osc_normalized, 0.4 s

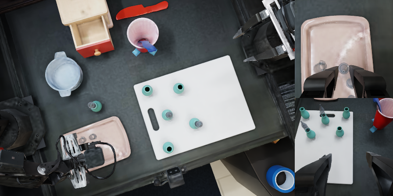R -15 -263 219, -5 76 -65, 100 7 0, 61. L -156 228 44, -1 -38 -93, -100 3 0, 19. Camera -106 25 753, 8 -3 -100, -32 -95 0

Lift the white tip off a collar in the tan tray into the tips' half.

[0.000, 0.000, 0.000, 0.000, 0.000, 0.000, -1.00, -0.051, -0.002, -0.084, 0.000, 0.000, 0.000, 0.66]
